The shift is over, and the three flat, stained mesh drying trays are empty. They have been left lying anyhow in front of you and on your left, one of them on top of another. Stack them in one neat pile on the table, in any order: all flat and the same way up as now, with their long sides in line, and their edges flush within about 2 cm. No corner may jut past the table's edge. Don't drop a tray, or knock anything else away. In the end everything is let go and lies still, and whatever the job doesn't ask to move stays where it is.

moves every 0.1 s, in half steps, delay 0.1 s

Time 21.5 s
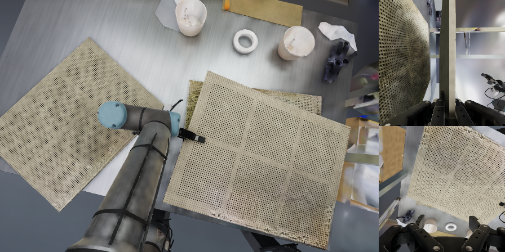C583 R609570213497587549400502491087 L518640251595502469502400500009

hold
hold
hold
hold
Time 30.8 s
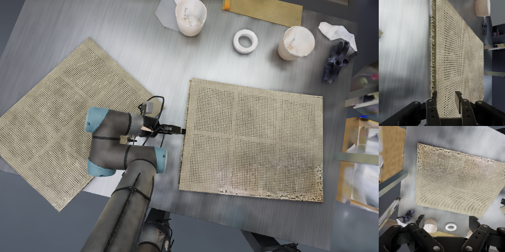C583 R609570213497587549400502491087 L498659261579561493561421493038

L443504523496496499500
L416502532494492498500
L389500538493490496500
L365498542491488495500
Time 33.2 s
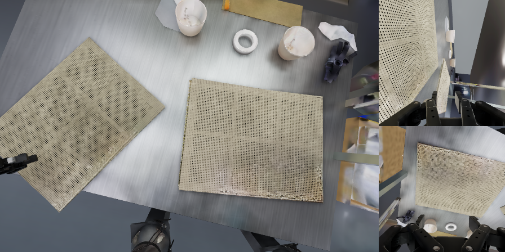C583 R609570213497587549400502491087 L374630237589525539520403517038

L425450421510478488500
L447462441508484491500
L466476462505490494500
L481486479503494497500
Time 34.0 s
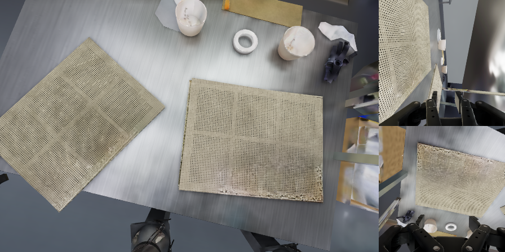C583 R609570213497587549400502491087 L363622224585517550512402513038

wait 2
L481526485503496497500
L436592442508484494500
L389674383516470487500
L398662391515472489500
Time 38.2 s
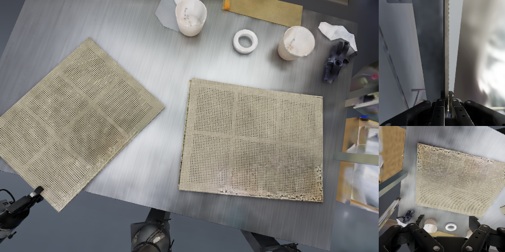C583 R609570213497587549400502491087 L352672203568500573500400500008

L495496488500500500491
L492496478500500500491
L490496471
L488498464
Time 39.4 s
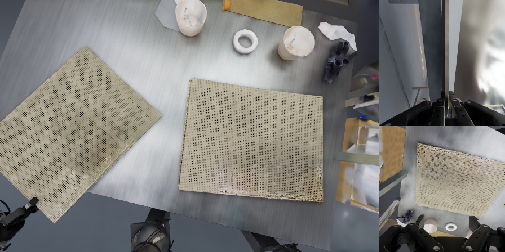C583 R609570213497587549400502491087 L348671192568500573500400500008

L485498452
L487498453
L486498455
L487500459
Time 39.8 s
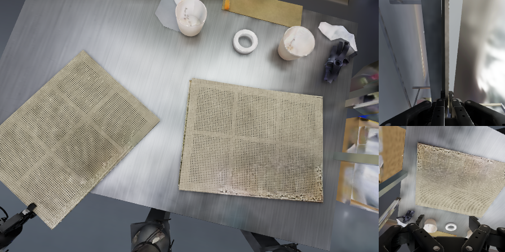C583 R609570213497587549400502491087 L346671185568500573500400500008

L488500461
L491500470
L492500475
L494500485500498500514
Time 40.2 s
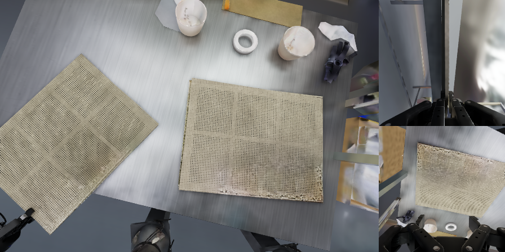C583 R609570213497587549400502491087 L345671182568500573500400500008

L495502491
L497504495500498500524
L497506497500500500524
L496504502500500500519
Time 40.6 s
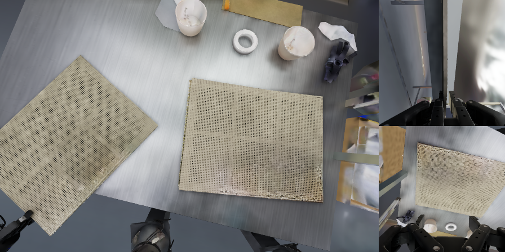C583 R609570213497587549400502491087 L345671180568500574500400500018

L493504505500500500511
L490502512
L483502520
L479502529
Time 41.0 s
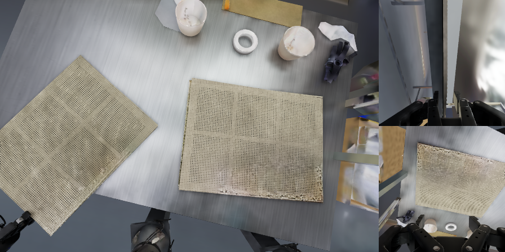C583 R609570213497587549400502491087 L344672180568500574500400500033

L475502534
L479502529
L477500531
L478500533
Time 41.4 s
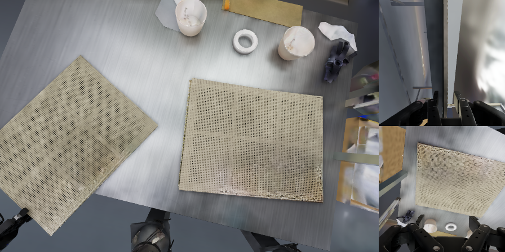C583 R609570213497587549400502491087 L342672184568500574500400500033

L482500529
L479500532
L478502533
L480502528
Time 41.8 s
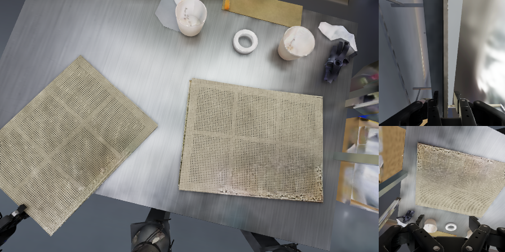C583 R609570213497587549400502491087 L339672187568500574500400500033

L479502532
L478502533
L482500529
L482500532
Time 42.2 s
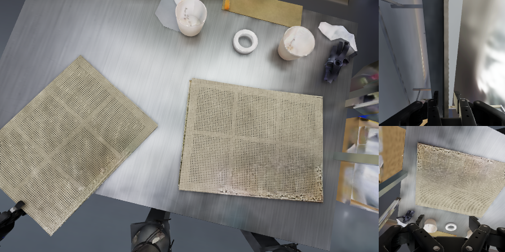C583 R609570213497587549400502491087 L337672191568500574500400500033

L482500534
L484502529
L485502531
L485502531
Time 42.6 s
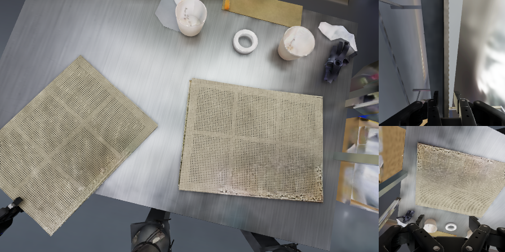C583 R609570213497587549400502491087 L335672194568500574500400500033

L485500531
L486500530
L487500531
L489502530
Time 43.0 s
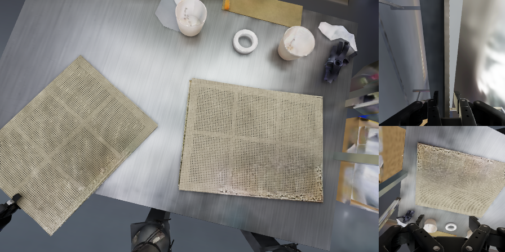C583 R609570213497587549400502491087 L333672197568500574500400500033

L490502528
L492502525
L494500523
L495500522
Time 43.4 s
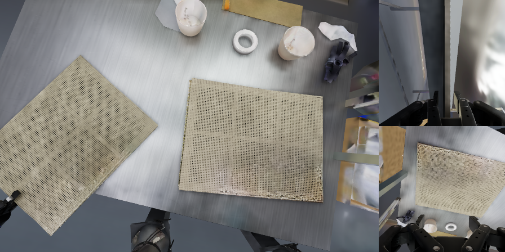C583 R609570213497587549400502491087 L332672201568500574500400500033

L496500520
L498500519
L497502516
L499502514
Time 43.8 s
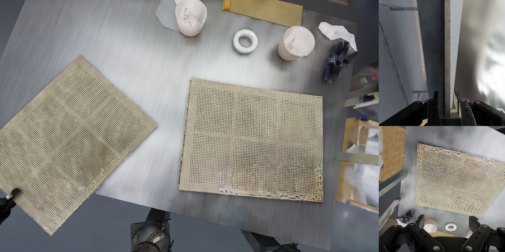C583 R609570213497587549400502491087 L332672203568500574500400500033

L500502513
L500500513
L501500511
L501500511
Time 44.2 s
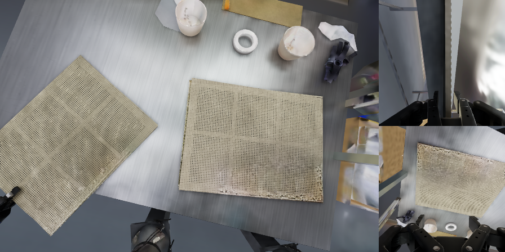C583 R609570213497587549400502491087 L332672204568500574500400500033

L502500510
L502500510
L502500510
L502500510
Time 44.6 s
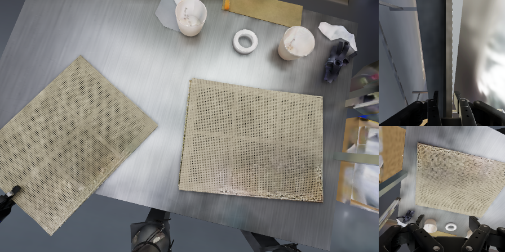C583 R609570213497587549400502491087 L332672205568500574500400500033

L502500510
L502498510
L502498510
L502496510
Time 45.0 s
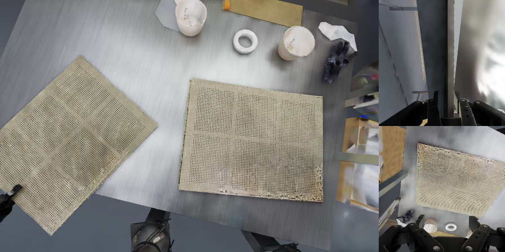C583 R609570213497587549400502491087 L332672206568500574500400500033

L501496508
L502498507
L501498506
L500498503
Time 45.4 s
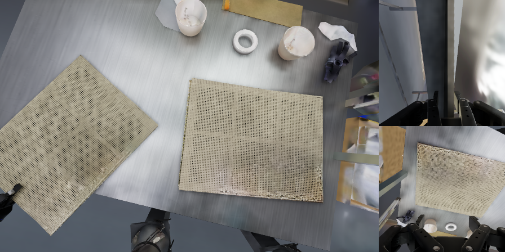C583 R609570213497587549400502491087 L333672207568500574500400500033

L500498503
L500496503
L500496503
hold
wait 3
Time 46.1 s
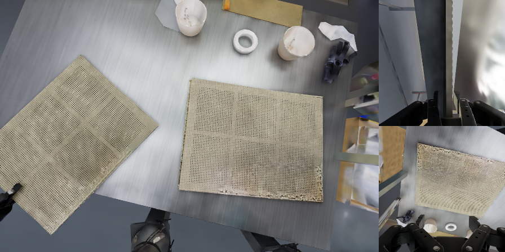C583 R609570213497587549400502491087 L333672207568500574500400500033

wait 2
L496496502500500500489
L493490505500500500489
L493490505500500500466
L493490505500500500466
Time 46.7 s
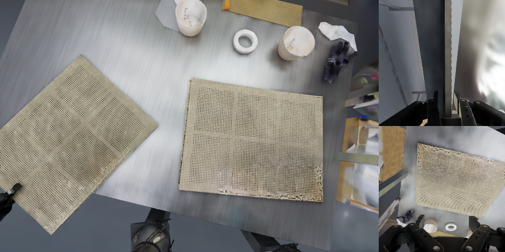C583 R609570213497587549400502491087 L333672207568500574500400500029

L496494502500500500474
L497496500500500500477
L497498500500500500489
L497498500500500500491
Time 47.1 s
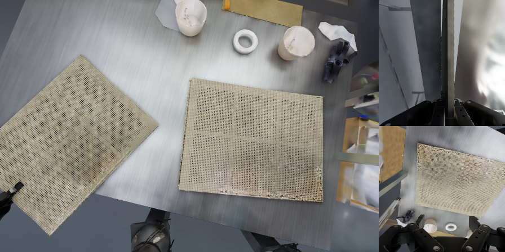C583 R609570213497587549400502491087 L332671208568500574500400500008

L499498502500500500491
L500500500500500500491
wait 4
L500490500
L500480500
L501468498
L504458498503500497491
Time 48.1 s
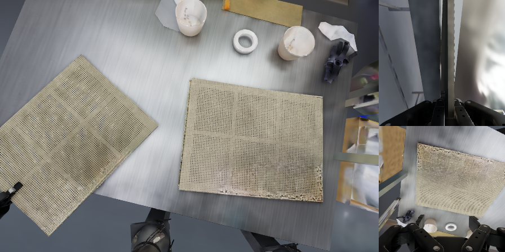C583 R609570213497587549400502491087 L332670208568500574500400500008

L505454497504500495491
L505454497507500495491
L507452495507500495490
L507450495507500495490
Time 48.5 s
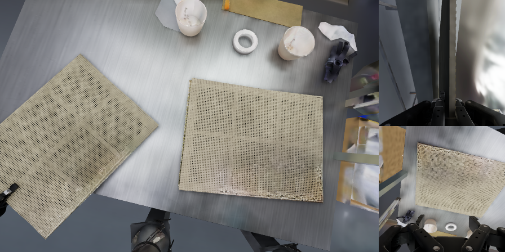C583 R609570213497587549400502491087 L332665208568498574498400498010

L511452493508500494490
L512452492508500494490
L515452491508500494490
L516454490508500494490
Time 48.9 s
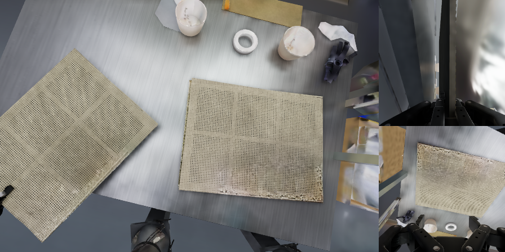C583 R609570213497587549400502491087 L334659207567493574495400495010

L517454488508500494490
L520456485506500492490
L523458485506500492490
L524458483506500492490
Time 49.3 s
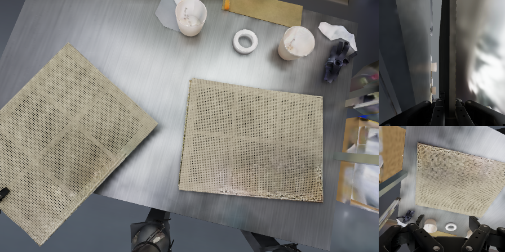C583 R609570213497587549400502491087 L336655206567490573493401492010

L520468485505500494490
L515476489
L509486492
L505490494
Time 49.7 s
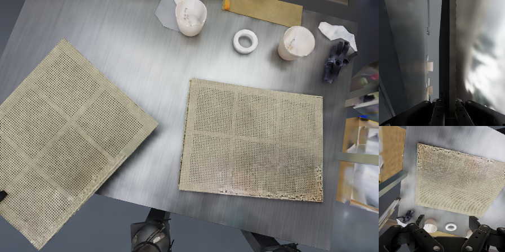C583 R609570213497587549400502491087 L338651205567487573491401490010

L504494495
L503496497
hold
hold
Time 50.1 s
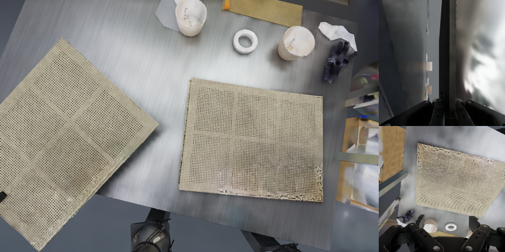C583 R609570213497587549400502491087 L338651204567486573490401490010

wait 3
L504500511499502502490
L518496538499506502490
L543490580497514503490
L577484630497522503490
L618478677496532505490
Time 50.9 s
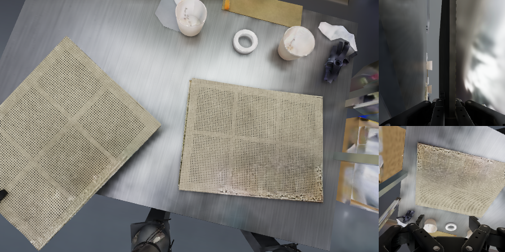C583 R609570213497587549400502491087 L341650208569486572490401490010

L665472718493540505490
L641476678496534505490
L681472695495540506490
L725468705495546506490
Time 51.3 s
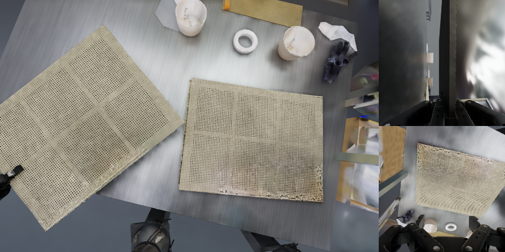C583 R609570213497587549400502491087 L358647233579489560491401494010

L688474665496538505490
L742470675495544506490
L684478625496534505490
L742472634498542506490
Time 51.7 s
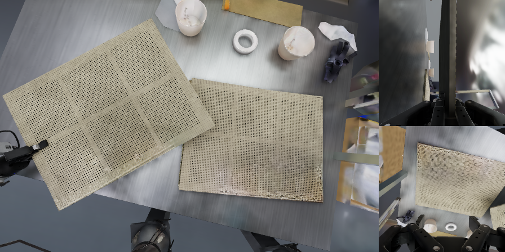C583 R609570213497587549400502491087 L384643254589492545493400498010

L689480598499532504490
L753474604498540506490
L698480574499532504490
L763474574499540504490
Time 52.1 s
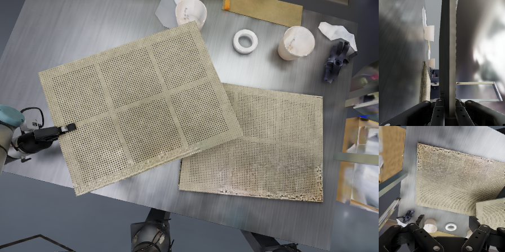C583 R609570213497587549400502491087 L410640267595495531494400499010

L704480551499532504490
L766474542499540504490
L705480528499532504490
L760476511501540506490
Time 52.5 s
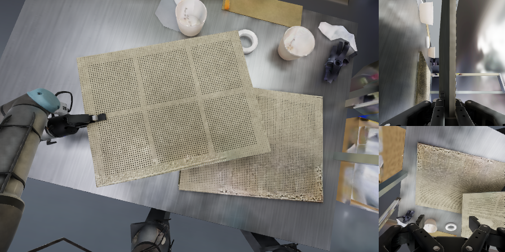C583 R609570213497587549400502491087 L434638273598496518496400501010

L701482504500530503490
L747476486502538504490
L778474461502544504490
L728478462502536504490
